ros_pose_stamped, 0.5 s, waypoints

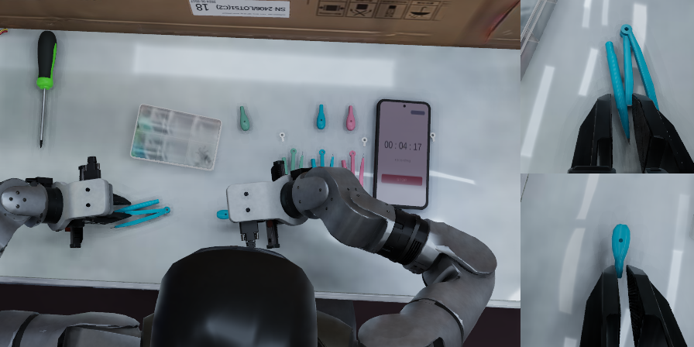R 175 18 37, -8 63 -77, 99 16 3, 6. L 175 193 12, 7 -70 -71, -99 -12 2, 13. Camera 74 -10 900, 18 1 -98, 4 -100 0
right_pose: {position: {x: 0.1754, y: 0.0178, z: 0.0368}, orientation: {x: -0.608, y: -0.719, z: -0.229, w: 0.248}}
right_gripper: {position: 0.0065}
left_pose: {position: {x: 0.1755, y: 0.1928, z: 0.0117}, orientation: {x: 0.695, y: -0.609, z: 0.280, w: 0.259}}
left_gripper: {position: 0.0126}

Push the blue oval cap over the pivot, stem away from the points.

right_pose: {position: {x: 0.1865, y: 0.0775, z: 0.0240}, orientation: {x: -0.621, y: -0.720, z: -0.236, w: 0.201}}
right_gripper: {position: 0.0000}
left_pose: {position: {x: 0.1776, y: 0.1923, z: 0.0261}, orientation: {x: 0.695, y: -0.608, z: 0.284, w: 0.259}}
left_gripper: {position: 0.0000}
